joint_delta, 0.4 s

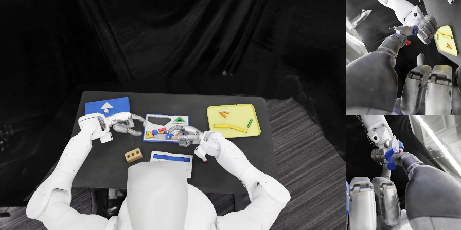R joints 41 -44 31 88 -20 30 -1, 404 -24 242, -35 86 38, -62 -51 60, 14, tips -41 -85 195, -40 -105 195, -22 -77 99, -3 -78 93, 16 -85 82. L joints 41 -54 55 97 -53 44 -11, 422 112 276, -41 -82 -39, 89 -27 -38, 37, tips -50 70 198, -51 116 198, -28 75 100, -8 77 94, 9 86 86. Camera 78 -28 1154, 43 -1 -90, -1 -100 0

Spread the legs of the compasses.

R530481494511448486467486t500500500i500500500m500500500 L568493434497540514402499r500500500l500500500
